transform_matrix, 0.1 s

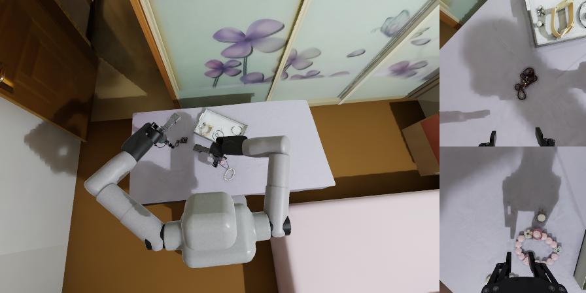R 365 -26 37, -1 1 -100, 86 -51 -1, 28. L 493 261 116, 15 2 -99, -65 -75 -11, 69. Camera 44 -22 1285, 32 -2 -95, -9 -100 -1
right matrix: 0.507 0.862 -0.006 0.365 0.862 -0.507 0.007 -0.026 0.003 -0.009 -1.000 0.037; gripper: 0.028
left matrix: 0.747 -0.646 0.155 0.493 -0.656 -0.755 0.016 0.261 0.107 -0.113 -0.988 0.116; gripper: 0.069

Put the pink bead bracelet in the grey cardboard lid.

right matrix: 0.486 0.874 -0.005 0.365 0.874 -0.486 0.007 -0.023 0.004 -0.008 -1.000 0.035; gripper: 0.029
left gripper: 0.070
